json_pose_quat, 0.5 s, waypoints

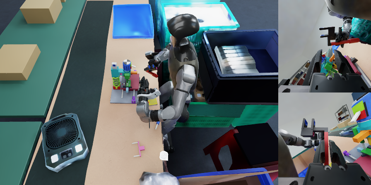R 167 -17 182, 45 86 26, 82 -28 -49, 10. L 190 69 202, -14 -96 26, -48 -16 -86, 30. Camera 260 737 948, -3 -61 -79, -100 5 0
{"right": {"position": [0.167, -0.017, 0.182], "rotation": [0.576, -0.587, -0.167, -0.544], "gripper": 0.010}, "left": {"position": [0.190, 0.069, 0.202], "rotation": [0.240, 0.098, -0.601, 0.756], "gripper": 0.030}}

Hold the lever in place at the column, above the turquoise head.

{"right": {"rotation": [0.576, -0.586, -0.167, -0.544], "gripper": 0.000}, "left": {"position": [0.176, 0.044, 0.202], "rotation": [0.268, 0.131, -0.528, 0.795]}}
